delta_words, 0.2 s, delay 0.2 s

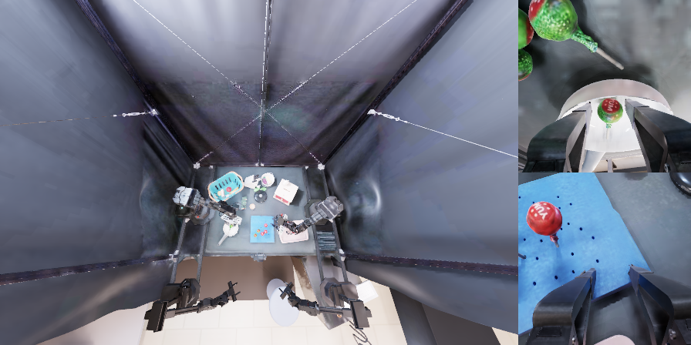R 140 1216 172, -73 59 34, 41 -2 91, 32. L -183 1225 145, -9 96 -27, 97 2 -26, 33. Camera 1246, 3 90 44, 100 -3 0

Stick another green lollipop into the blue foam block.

R right 0 close 1 L right 0 close 26
